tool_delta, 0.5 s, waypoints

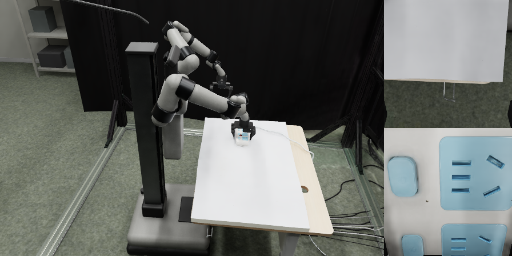R 284 1050 1437, -1 100 2, 99 1 -10, 87. L 172 916 1656, -3 94 -34, -100 0 7, 88. Base. Camera 1066, 0 56 83, 100 0 0

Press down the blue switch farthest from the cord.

R503502475500499500501 L500500500500501500501
